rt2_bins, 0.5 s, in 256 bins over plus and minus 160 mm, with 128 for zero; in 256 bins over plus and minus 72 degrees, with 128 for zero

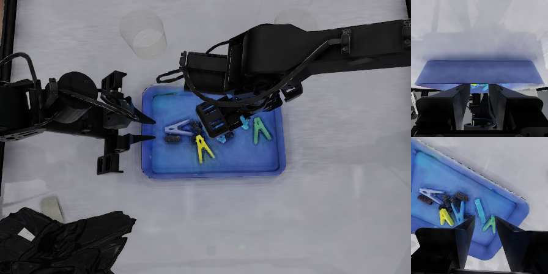R 56 -53 52, 0 0 -100, 43 -90 0, 36. L 32 129 40, -2 -78 -63, 100 -2 0, 25. Camera -128 27 707, 21 -1 -98, -3 -100 0

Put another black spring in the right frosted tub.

0 121 134 129 127 127 176 138 128 128 128 128 128 128 177
